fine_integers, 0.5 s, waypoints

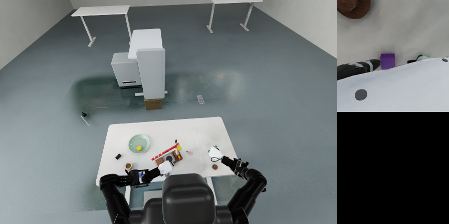R 457 -365 34, 19 -14 -97, 65 76 2, 39, tips -27 113 187, -32 175 207, -38 125 157, -59 130 148, -79 136 140. L 332 51 67, 0 0 -100, 49 -87 0, 29, tips 10 116 196, 12 179 203, 23 127 151, 45 133 146, 66 138 140. Camera -45 34 1238, 65 -2 -76, -5 -100 -2
45706,-36477,3397,10038,27325,-960,3916,-2677,11327,18719,-3159,17468,20700,-3822,12479,15704,-5860,13026,14820,-7892,13643,14033,33178,5150,6657,30367,8033,58,2905,962,11603,19645,1163,17876,20313,2292,12720,15079,4460,13295,14558,6595,13762,14018

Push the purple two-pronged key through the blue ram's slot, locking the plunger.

45754,-37511,3514,9721,27337,-1281,4437,-2673,11365,18702,-3165,17412,20697,-3822,12479,15704,-5860,13026,14820,-7889,13641,14026,33160,5136,6649,30373,8038,55,3412,965,11659,19639,1170,17807,20311,2292,12720,15079,4460,13295,14558,6595,13762,14018
